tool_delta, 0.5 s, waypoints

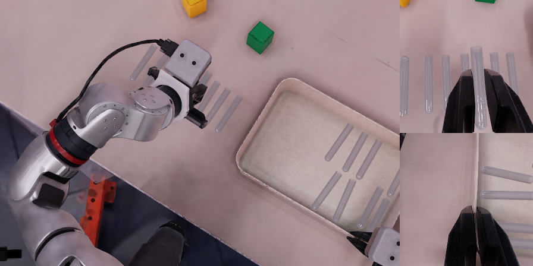R 233 879 70, -64 65 42, 45 -13 88, 4. L -1 865 306, 44 75 50, 81 -9 -58, 11. Camera 922, 0 97 26, 100 0 0

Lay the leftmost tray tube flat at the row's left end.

R500500500500500500496 L498406502502498497489
